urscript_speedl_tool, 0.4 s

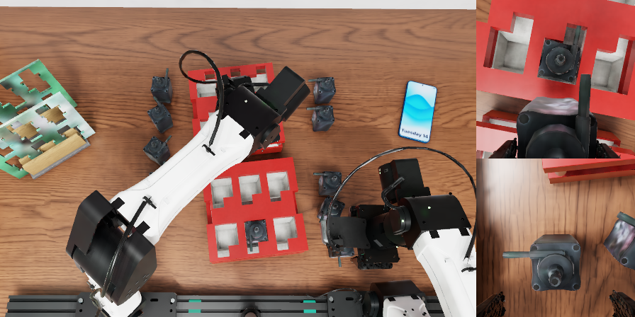R 227 790 96, -26 97 -2, -4 1 100, 62. L 12 722 303, -9 92 38, 96 -1 27, 41. Camera 903, 0 95 32, 100 0 0

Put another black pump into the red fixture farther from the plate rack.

speedl(in_tool([-0.001, 0.002, 0.001, 0.00, 0.00, 0.00]), a=5) # right
rq_move(86) # right
speedl(in_tool([0.054, 0.090, 0.032, -0.05, -0.02, 0.17]), a=5) # left
rq_move(255) # left
